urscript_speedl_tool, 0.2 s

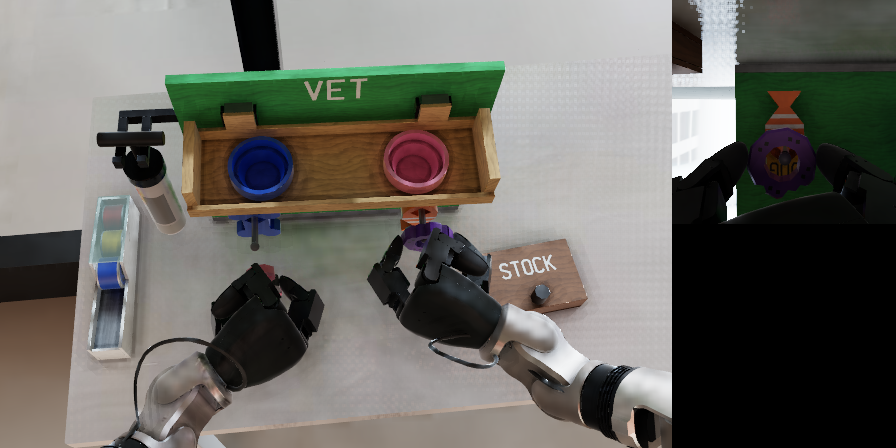R 95 682 307, -5 32 95, -100 -1 -5, 51, tips -14 52 130, -16 113 128, -47 42 59. L -77 717 269, -13 47 87, 98 -8 18, 33, tips 7 64 125, 9 105 132, 45 42 55. Camera 776, 0 90 44, 100 0 0

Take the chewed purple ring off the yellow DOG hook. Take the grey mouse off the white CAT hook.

speedl(in_tool([0.045, 0.003, -0.066, 0.15, 0.44, 0.30]), a=5) # right
rq_move(172) # right
set_thumb([0.000, 0.000, 0.000]) # right
set_index([0.000, 0.000, 0.000]) # right
set_middle([0.000, 0.000, 0.000]) # right
speedl(in_tool([-0.022, 0.004, -0.015, 0.28, -0.45, -0.72]), a=5) # left
rq_move(219) # left
set_thumb([0.000, 0.000, 0.000]) # left
set_index([0.000, 0.000, 0.000]) # left
set_middle([0.000, 0.000, 0.000]) # left
